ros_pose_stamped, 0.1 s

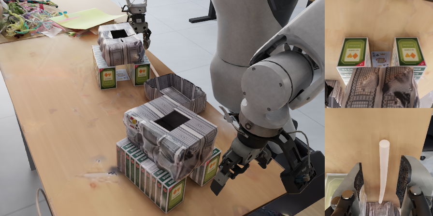R 113 -438 28, 6 29 -96, -98 20 0, 40. L 357 394 142, 3 -10 -99, 98 19 1, 121. Camera 745 679 630, -46 -67 -58, -84 53 5
right_pose: {position: {x: 0.1132, y: -0.4385, z: 0.0280}, orientation: {x: -0.626, y: 0.766, z: 0.095, w: 0.114}}
right_gripper: {position: 0.0401}
left_pose: {position: {x: 0.3572, y: 0.3941, z: 0.1421}, orientation: {x: 0.636, y: 0.770, z: -0.032, w: 0.043}}
left_gripper: {position: 0.1206}

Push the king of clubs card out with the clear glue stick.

right_pose: {position: {x: 0.1129, y: -0.4384, z: 0.0277}, orientation: {x: -0.626, y: 0.766, z: 0.095, w: 0.114}}
right_gripper: {position: 0.0385}
left_pose: {position: {x: 0.3570, y: 0.3943, z: 0.1419}, orientation: {x: 0.636, y: 0.770, z: -0.032, w: 0.044}}
